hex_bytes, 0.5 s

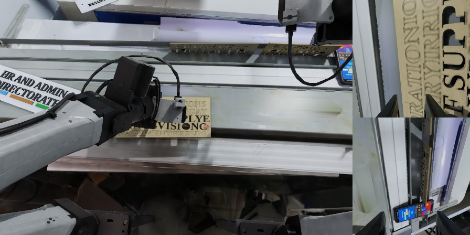R 271 308 329, 8 90 43, 6 -43 90, 47. L -70 493 271, 26 81 52, -8 56 -82, 25. Camera 551, -3 91 42, 100 4 0

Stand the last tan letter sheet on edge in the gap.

800800800800800800844869A51642B3A66F84E8F6
